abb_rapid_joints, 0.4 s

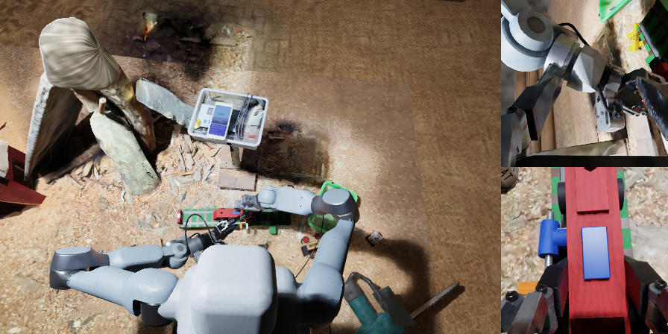R joints 5 67 -90 77 51 -15 -22, 394 50 105, -4 50 -86, 100 4 -3, 44. L joints 29 -19 70 -121 38 12 -21, 301 38 305, 54 -77 -33, -33 17 -93, 69. Camera 25 -30 1568, 40 1 -92, 3 -100 0
T_ROB_R: MoveAbsJ [5.5,67.3,-90.0,76.6,50.7,-14.7,-21.8], vmax, fine, tool0;
T_ROB_R: g_MoveTo 44.1;
T_ROB_L: MoveAbsJ [29.3,-19.1,69.5,-120.5,38.2,12.2,-21.4], vmax, fine, tool0;
T_ROB_L: g_MoveTo 69.4;

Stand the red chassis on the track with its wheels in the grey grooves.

T_ROB_R: MoveAbsJ [4.7,67.8,-90.1,75.4,50.5,-14.0,-22.0], vmax, fine, tool0;
T_ROB_R: g_MoveTo 0.0;
T_ROB_L: g_MoveTo 70.2;
